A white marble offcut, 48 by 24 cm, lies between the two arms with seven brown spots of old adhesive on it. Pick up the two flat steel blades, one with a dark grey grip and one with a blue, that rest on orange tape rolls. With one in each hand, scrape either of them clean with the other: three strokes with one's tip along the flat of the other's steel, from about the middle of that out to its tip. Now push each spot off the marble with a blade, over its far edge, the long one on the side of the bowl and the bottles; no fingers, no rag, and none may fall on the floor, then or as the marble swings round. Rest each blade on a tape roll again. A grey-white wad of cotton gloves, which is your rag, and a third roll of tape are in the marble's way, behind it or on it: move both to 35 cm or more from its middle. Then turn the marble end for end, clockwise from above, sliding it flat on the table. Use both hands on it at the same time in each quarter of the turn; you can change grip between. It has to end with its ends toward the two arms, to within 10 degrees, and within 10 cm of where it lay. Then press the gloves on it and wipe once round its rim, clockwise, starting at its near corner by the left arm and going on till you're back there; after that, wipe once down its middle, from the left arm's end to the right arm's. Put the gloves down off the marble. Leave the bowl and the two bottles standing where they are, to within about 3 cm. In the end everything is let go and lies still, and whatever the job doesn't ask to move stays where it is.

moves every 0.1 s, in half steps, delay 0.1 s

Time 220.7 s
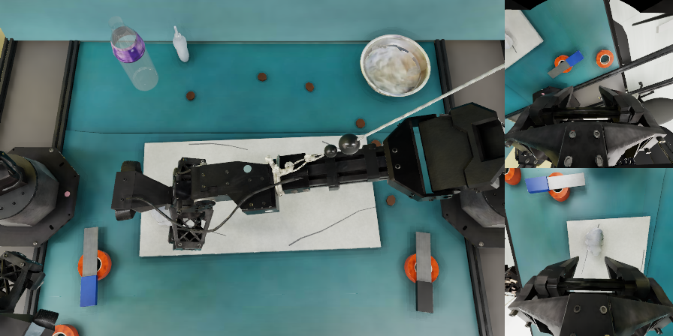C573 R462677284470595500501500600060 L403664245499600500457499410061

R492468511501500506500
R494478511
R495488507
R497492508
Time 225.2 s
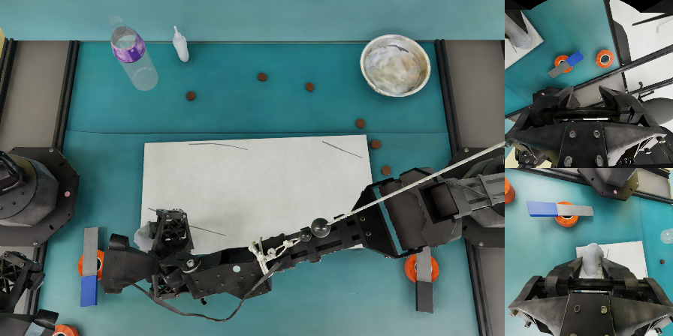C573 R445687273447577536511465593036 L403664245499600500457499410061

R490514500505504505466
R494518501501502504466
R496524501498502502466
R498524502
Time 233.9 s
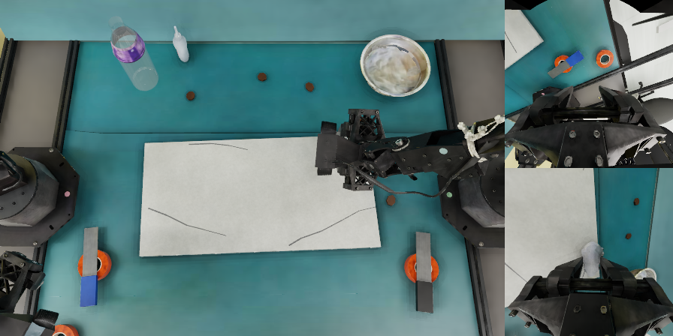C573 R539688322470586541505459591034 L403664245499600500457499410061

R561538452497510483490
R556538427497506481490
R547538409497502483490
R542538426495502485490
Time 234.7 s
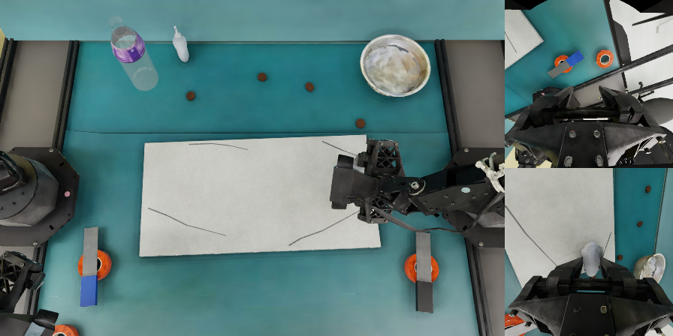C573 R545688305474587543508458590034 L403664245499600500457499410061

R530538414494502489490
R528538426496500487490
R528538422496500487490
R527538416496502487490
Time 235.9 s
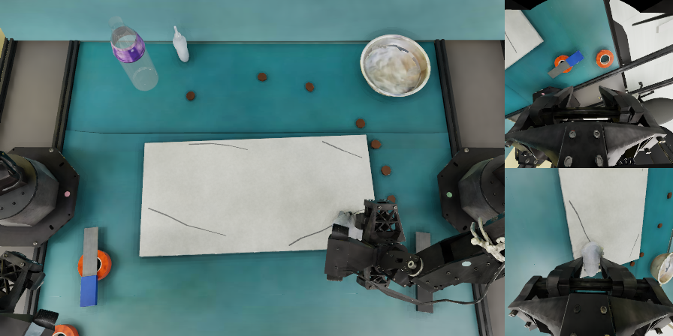C573 R542688278476588541506459591034 L403664245499600500457499410061

R443542492497502493490
R440542497499502492490
R431542500499504492490
R441542502499504492490
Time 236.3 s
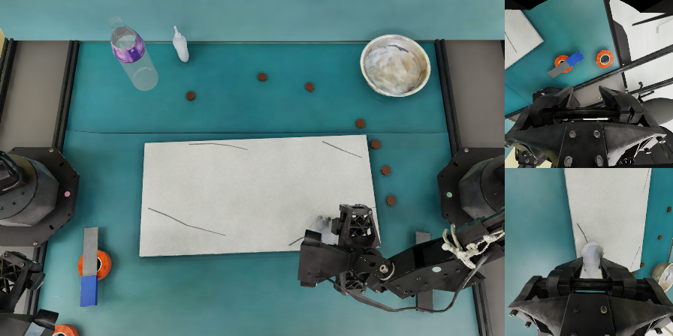C573 R530688276475588540505460591034 L403664245499600500457499410061

R440544504499504492490
R434542506499504492490
R442542506499506492490
R442542508499506492490
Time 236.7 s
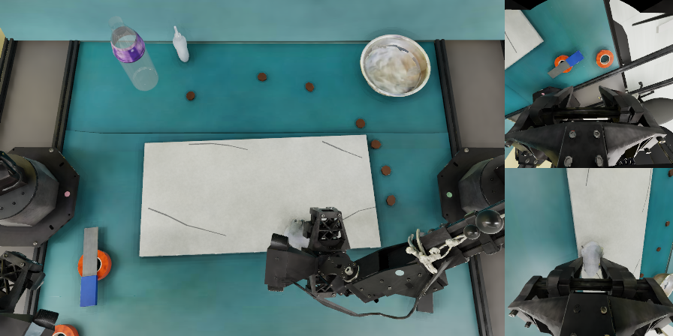C573 R517688274475588540505460592034 L403664245499600500457499410061

R434542506499506492490
R446542509499506492490
R443542510501506492490
R435542509501504492490
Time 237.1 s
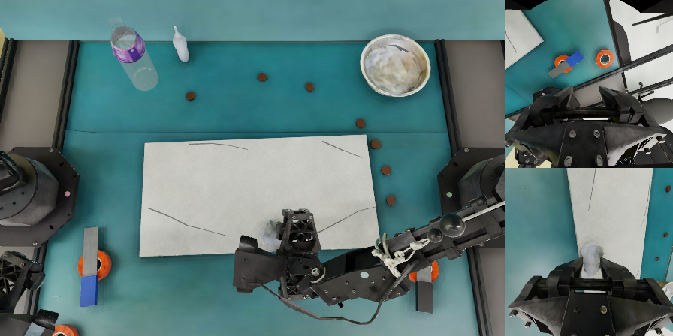C573 R506688274475588540505460592034 L403664245499600500457499410061

R443542510499504492490
R441542510499506494490
R433542510499506496490
R445542512499504494490
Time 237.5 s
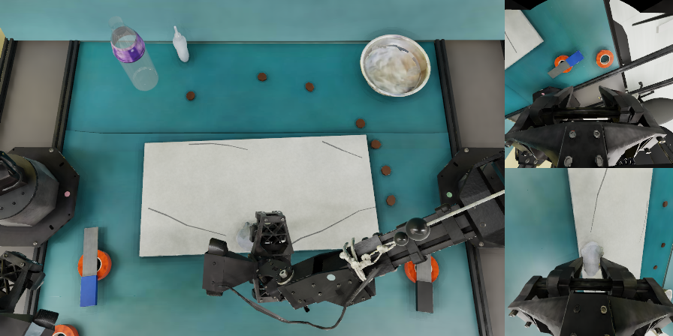C573 R494688273475588540505460591034 L403664245499600500457499410061

R441542512499504496490
R433542510500504500490
R443542510
R441542512500502502490
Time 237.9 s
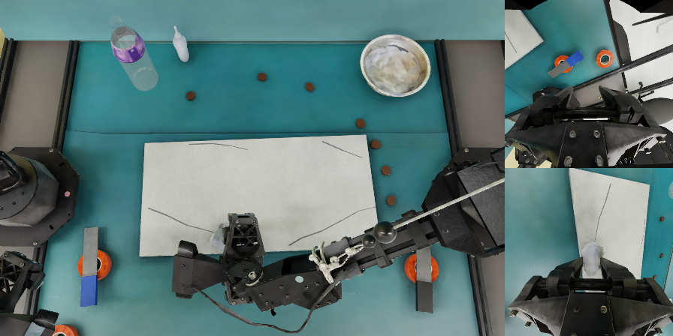C573 R482688272472587540506460591034 L403664245499600500457499410061

R431540512499502506490
R441542514
R439542513499502508490
R430540516500502510490
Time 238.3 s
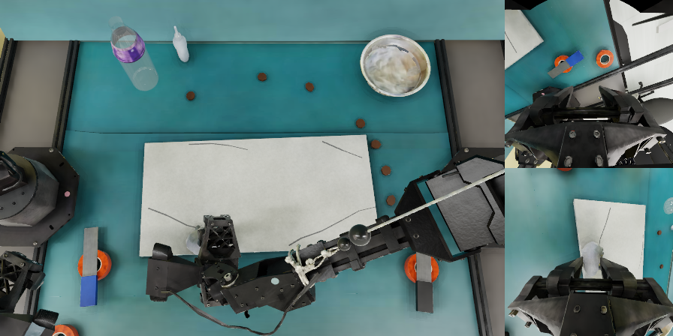C573 R470688271466585540507460591034 L403664245499600500457499410061

R439542513500502510490
R441540514500500512490
R440540516500500512490
R445540514498500512490
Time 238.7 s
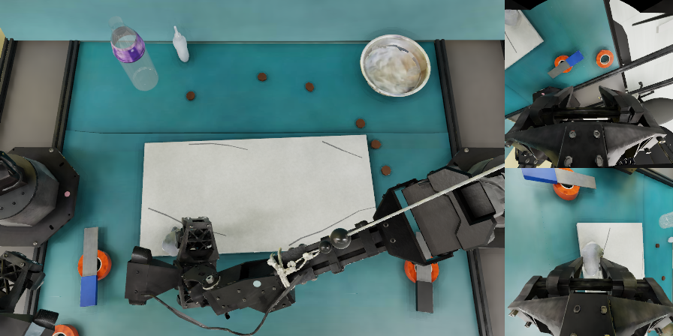C573 R460687271458582540509460591034 L403664245499600500457499410061

R460540517499502508490
R471542517499502506490
R474542520499504504490
R476542518499504504490
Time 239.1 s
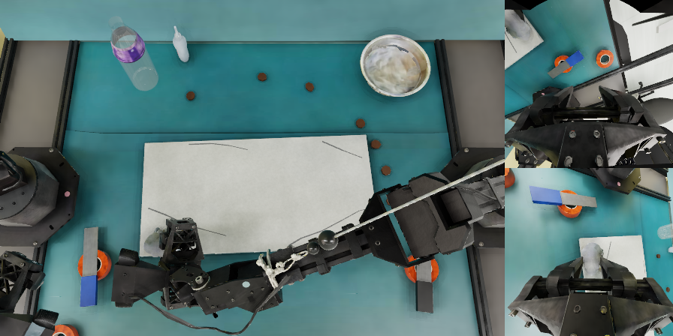C573 R450687270449577539510461591034 L403664245499600500457499410061

R482540519497504504490
R484540520
R487540518498504502490
R489542518
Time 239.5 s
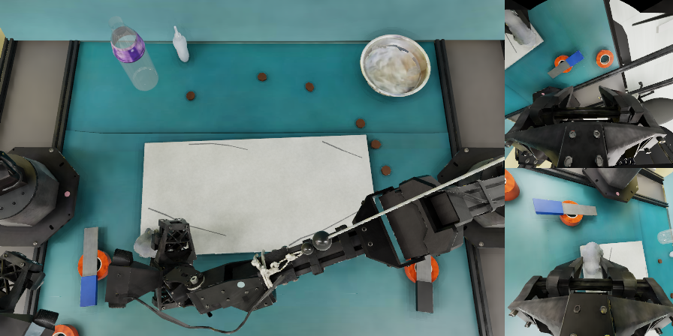C573 R446687270445574538512462592034 L403664245499600500457499410061

R487540518500504502490
R493540519
R498540522
R503540517497504493490
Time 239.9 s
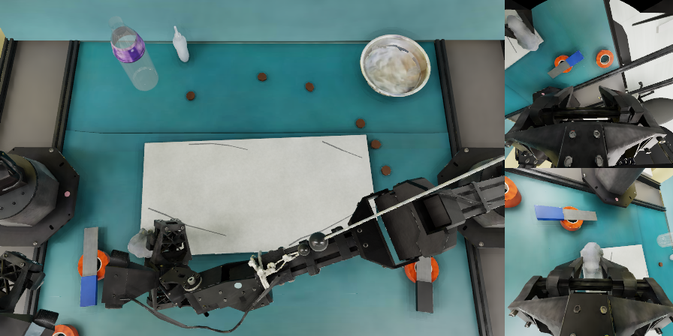C573 R443687270442572538512461591034 L403664245499600500457499410061

R505540519497504493490
R505540519497504493490
R505538517499504494490
R507540519499506494490
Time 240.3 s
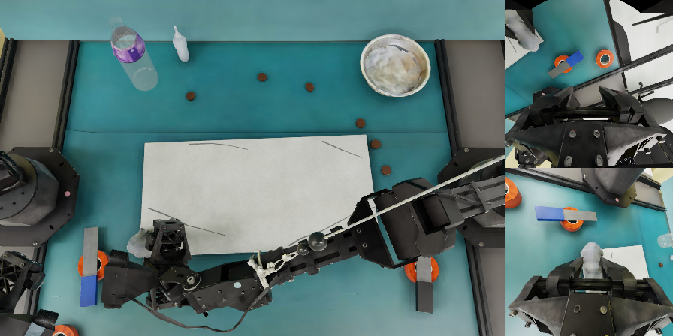C573 R443687270442572538512462592034 L403664245499600500457499410061

R507540519499506494490
R507540519499504494490
R507540519499504494490
R507538519499504494490
R507538519497506493490
R507536519499504494490
R507540519497504493490
R500500500500500500490
hold
R502506502
R502506502
R501514531
R502522557499504496490
R500528579499504496490
R501536610499508492490
R501532610499510494490
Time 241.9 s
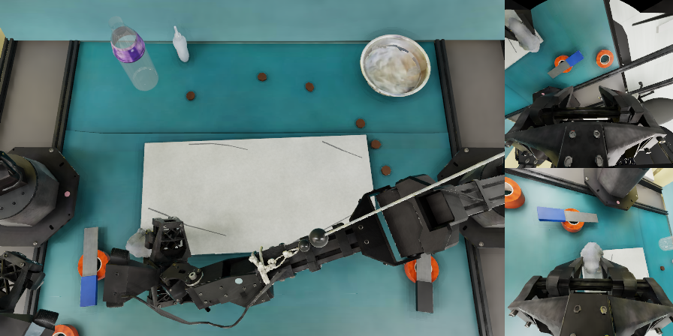C573 R443687270440572536510463592034 L403664245499600500457499410061

R501538628501514492490
R503538641501514492490
R506540623501512492490
R508536625501512492490
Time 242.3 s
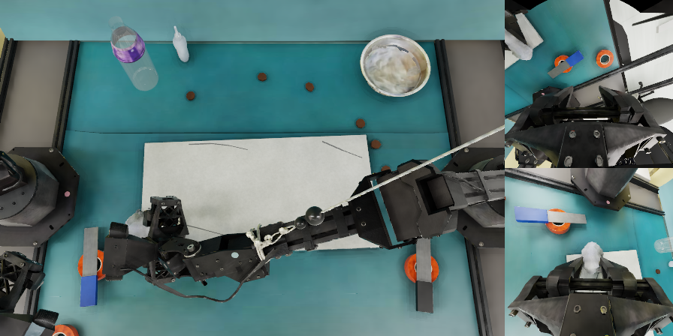C573 R441687281439571535510463592034 L403664245499600500457499410061

R510536626501512492490
R538538604501514482490
R568542587499516471490
R592544565498518465490
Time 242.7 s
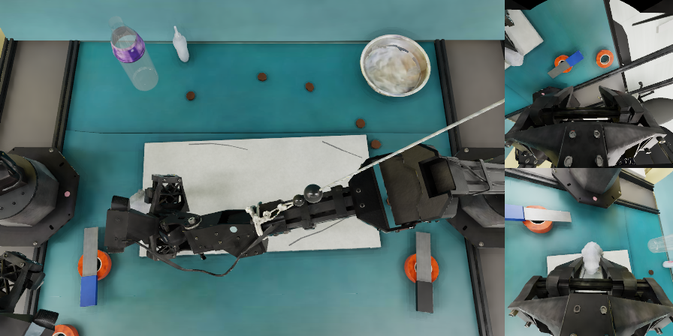C573 R442687291441573536510462592034 L403664245499600500457499410061

R601546549499516463490
R585546536500514467490
R588544530499512469490
R599542528499512469490
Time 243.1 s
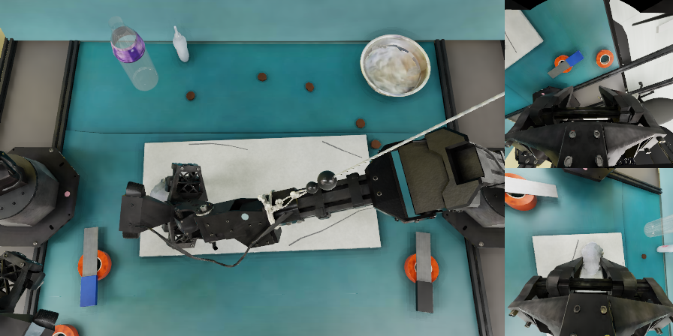C573 R454687295453580539510461592034 L403664245499600500457499410061

R587542524499510471490
R590544520499508471490
R598544518499510471490
R589546516498508475490
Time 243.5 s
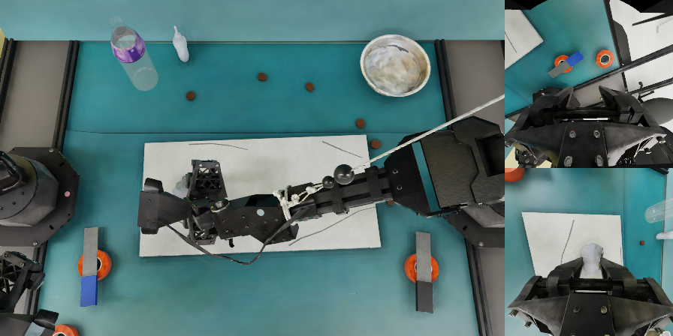C573 R465687297462584540508460591034 L403664245499600500457499410061

R591544512498508477490
R601546512498508477490
R589544512498508479490
R594546511498508479490
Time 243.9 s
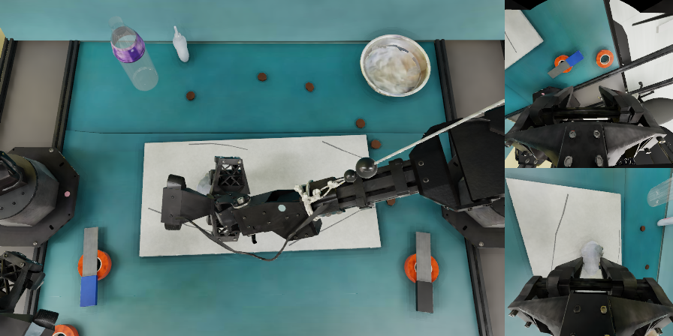C573 R477688298469586540507460591034 L403664245499600500457499410061

R602544508499508482490
R590544506499506484490
R593544504499504484490
R603546506499504484490
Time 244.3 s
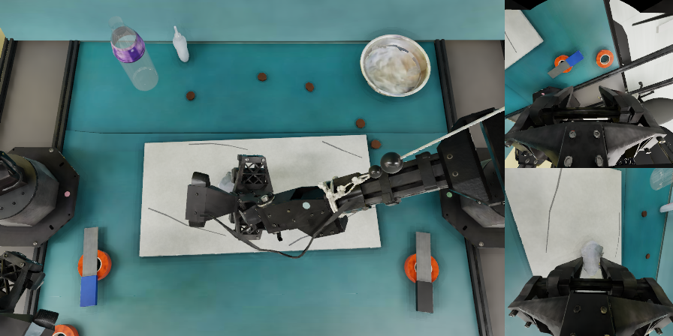C573 R488688299472587540507460591033 L403664245499600500457499410061

R592544506499504486490
R597544505501504486490
R606544507501506486490
R595544505501506484490
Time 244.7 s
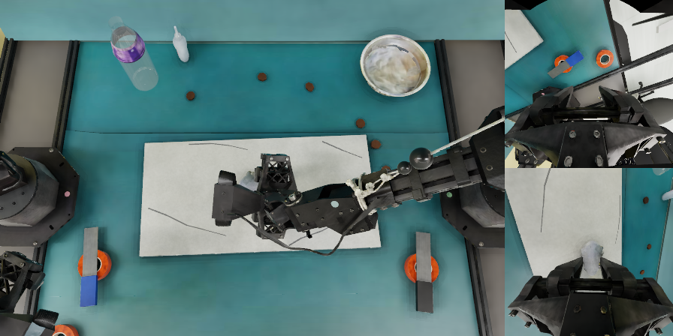C573 R499688299472587540507460591033 L403664245499600500457499410061

R600546508499506484490
R610544508501504484490
R600544508501504484490
R602544508501504484490
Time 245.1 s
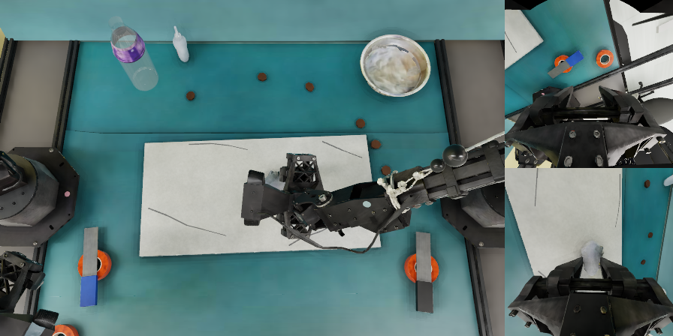C573 R510688299472587540507460591033 L403664245499600500457499410061

R612544508499506484490
R602544508501506484490
R606544511501506484490
R616544509501506484490
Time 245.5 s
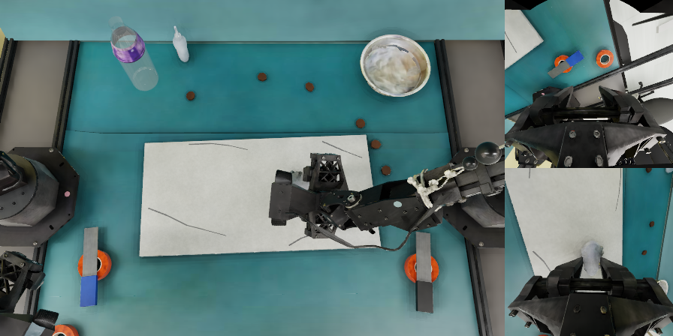C573 R520688299471587540507460592033 L403664245499600500457499410061

R608544509501506482490
R610542510501506482490
R620540511501506482490
R610540512501508482490
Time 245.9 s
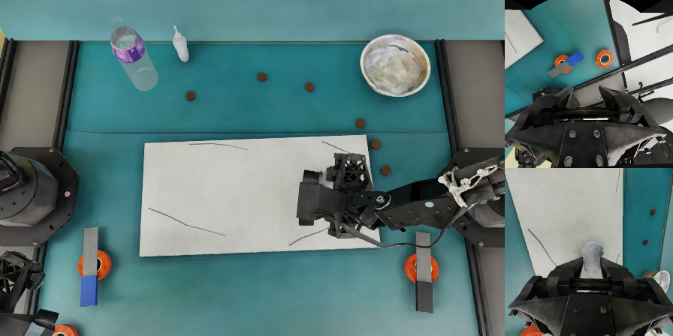C573 R532688299470587540507461592033 L403664245499600500457499410061

R606538511501506482490
R610538512501506482490
R591536512501506482490
R567536512501508482490
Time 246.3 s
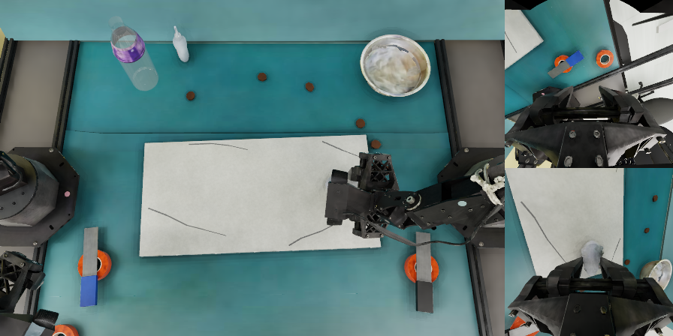C573 R542688299471587539506461592033 L403664245499600500457499410061

R555486512501508482490
R549436511501508484490
R545414486496506489490
R531408455490504498490
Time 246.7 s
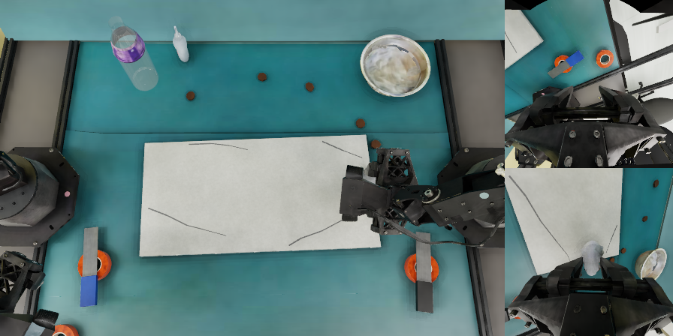C573 R551682301479589540505460591033 L403664245499600500457499410061

R529442432490500500490
R528472424489498502490
R530490422489498502490
R518496446492498501490
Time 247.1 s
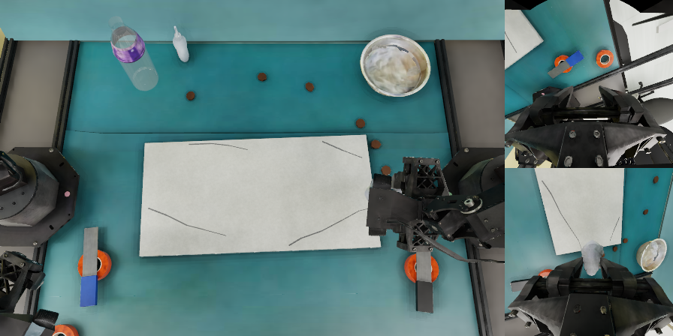C573 R557673289478591534506466594033 L403664245499600500457499410061

R519500451494498499490
R525500441492502501490
R532500426490498500490
R520498447494496501490
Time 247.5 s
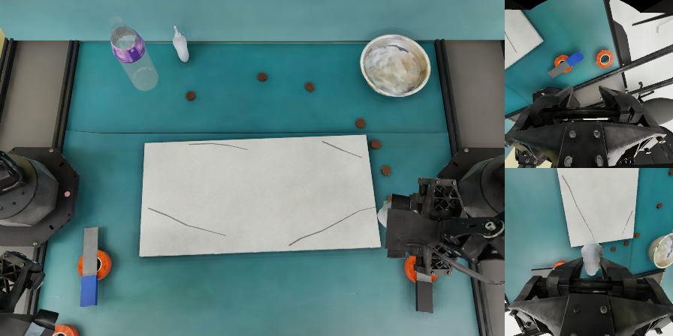C573 R562673279478593528506472596033 L403664245499600500457499410061

R517498448494498501490
R521498439491500503490
R528496424489498502490
R518498444494498501490
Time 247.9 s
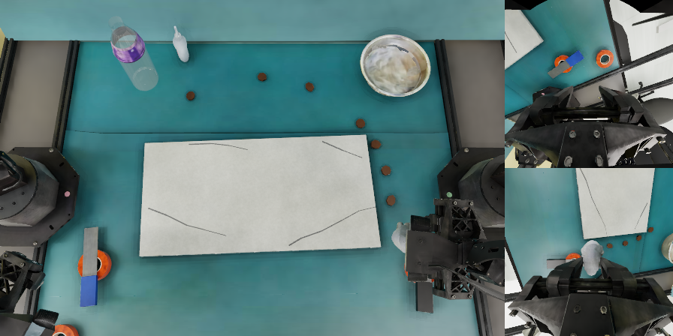C573 R568673269476595522505478597033 L403664245499600500457499410061

R518498444494498501490
R522498437493500503490
R529498420491496503490
R519500442494496501490
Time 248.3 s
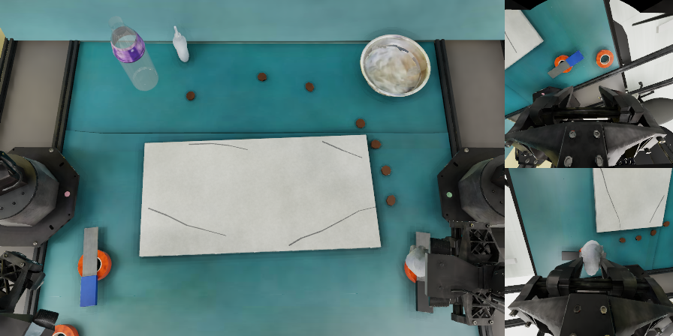C573 R573673259475595517505484599033 L403664245499600500457499410061

R519498442494498501490
R520498434491500503490
R529498420491496503490
R521498441493496503490
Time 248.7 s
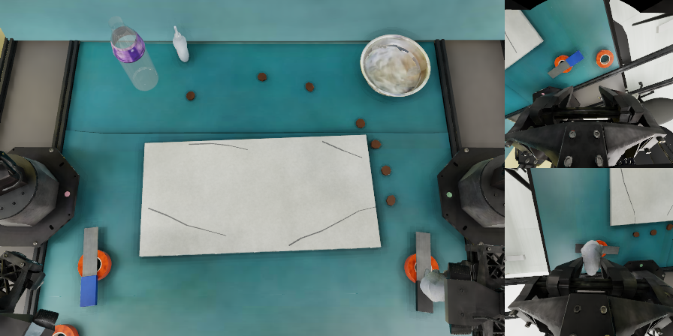C573 R578673249475596512504489599033 L403664245499600500457499410061

R519498440493498503490
R523498431489500502490
R531498418489498502490
R521498439493496503490
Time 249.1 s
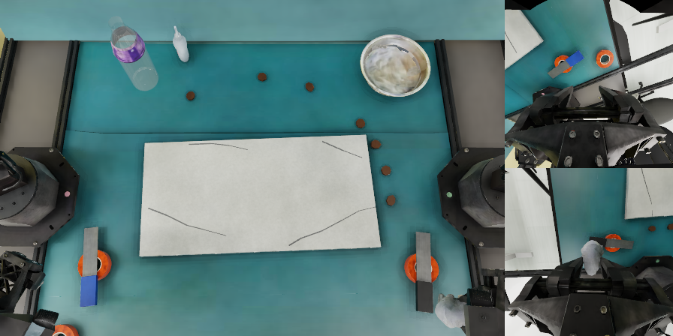C573 R583673239474596506503494600033 L403664245499600500457499410061

R518518446493498503490
R514538446493500503490
R510534455495498503490
R503544472
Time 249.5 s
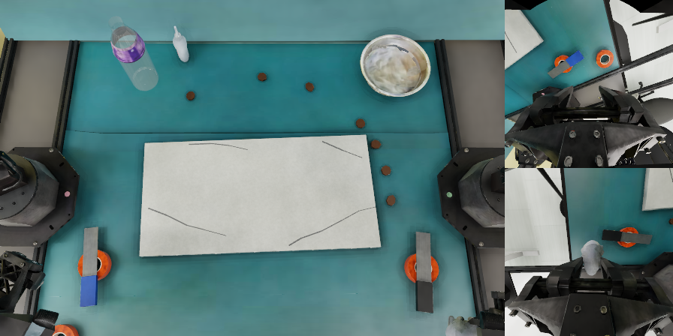C573 R587677230473596502503499600033 L403664245499600500457499410061

R495556485
R495570493
R496574499
R498560502
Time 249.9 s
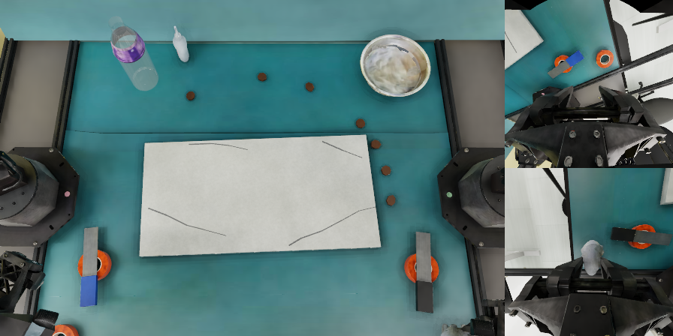C573 R587686227473596500503501600033 L403664245499600500457499410061

R498548502
R497528504
R499520504
R501520508504500499528
